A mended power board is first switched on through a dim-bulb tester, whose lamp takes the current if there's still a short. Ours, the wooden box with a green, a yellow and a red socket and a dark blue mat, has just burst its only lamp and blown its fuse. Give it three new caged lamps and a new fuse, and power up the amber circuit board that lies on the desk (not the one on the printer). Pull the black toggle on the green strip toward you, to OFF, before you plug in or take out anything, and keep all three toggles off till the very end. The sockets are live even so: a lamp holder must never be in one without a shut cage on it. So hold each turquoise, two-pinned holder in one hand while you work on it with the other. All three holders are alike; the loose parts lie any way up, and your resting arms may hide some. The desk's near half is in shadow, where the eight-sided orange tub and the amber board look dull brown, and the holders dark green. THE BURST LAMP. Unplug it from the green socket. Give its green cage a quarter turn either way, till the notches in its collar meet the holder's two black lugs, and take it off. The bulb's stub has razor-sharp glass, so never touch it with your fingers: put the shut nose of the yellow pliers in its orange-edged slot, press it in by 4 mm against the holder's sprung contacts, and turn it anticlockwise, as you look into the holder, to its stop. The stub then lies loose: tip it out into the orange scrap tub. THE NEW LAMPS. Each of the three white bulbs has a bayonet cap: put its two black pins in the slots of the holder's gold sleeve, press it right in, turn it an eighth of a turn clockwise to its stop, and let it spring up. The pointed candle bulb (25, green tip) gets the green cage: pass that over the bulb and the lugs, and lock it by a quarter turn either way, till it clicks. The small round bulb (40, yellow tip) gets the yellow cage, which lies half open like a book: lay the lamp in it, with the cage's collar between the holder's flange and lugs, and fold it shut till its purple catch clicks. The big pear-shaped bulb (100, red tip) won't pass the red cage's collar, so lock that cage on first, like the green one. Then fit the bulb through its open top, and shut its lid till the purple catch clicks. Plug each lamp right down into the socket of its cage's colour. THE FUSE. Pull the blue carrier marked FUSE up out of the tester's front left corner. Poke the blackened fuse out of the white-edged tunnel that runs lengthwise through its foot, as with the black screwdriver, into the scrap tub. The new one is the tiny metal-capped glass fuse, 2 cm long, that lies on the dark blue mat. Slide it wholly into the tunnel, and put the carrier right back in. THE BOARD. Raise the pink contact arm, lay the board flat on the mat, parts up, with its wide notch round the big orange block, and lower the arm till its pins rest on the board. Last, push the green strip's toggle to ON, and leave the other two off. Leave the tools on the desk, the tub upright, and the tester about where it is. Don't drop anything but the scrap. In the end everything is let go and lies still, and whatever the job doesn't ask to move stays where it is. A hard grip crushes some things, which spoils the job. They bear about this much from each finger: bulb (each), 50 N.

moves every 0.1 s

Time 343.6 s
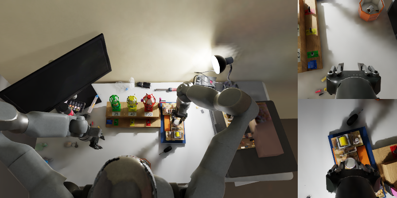C563 R549821366493598481404498526034e587679332 L442814333526596499484503401047e376665312

R501503504
R502502504
R502502503500500499490
R501502502497500499490
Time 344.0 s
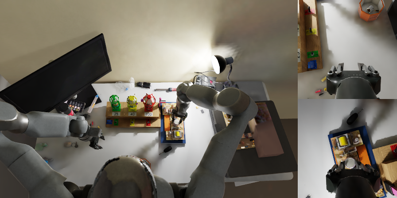C563 R549821367493598480404499527034e586680332 L442814333526596499484503401047e376665312

R500503502495500499490
R501504502497500499490e497510504
R502502502e501507501
R502501501
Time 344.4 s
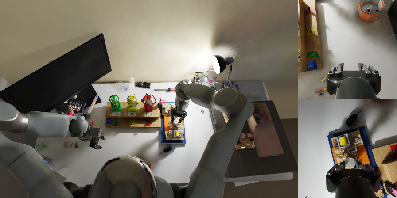C563 R549822367493597477404500527034e585682334 L442814333526596499484503401047e376665312

R503501501
R503501501
R502501501
R502501501
R502501501
R502496500
R501492499
R500494499
R497498499
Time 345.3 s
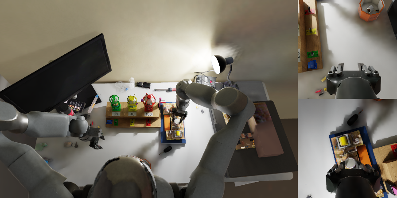C563 R550820367495597477404501527034e585681333 L442814333526596499484503401047e376665312

R495501499
R496502498
R496504499
R496505499e503508500
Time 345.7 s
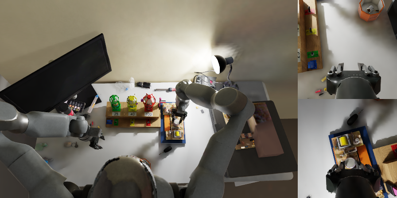C563 R549821367495597477404501526034e585682333 L442814333526596499484503401047e376665312

R497503499e503507500
R497503499
R497503498
R497503498
R497502498
R497502498
R497503498
R497503498
R497498498
R497494498
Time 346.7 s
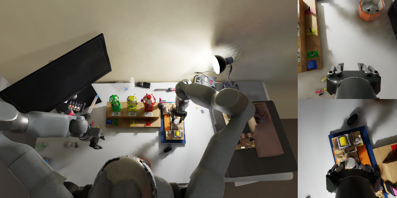C563 R549821367495597477404501526034e586682333 L442814333526596499484503401047e376665312

R498495499
R499497500
R498500500
R498502500
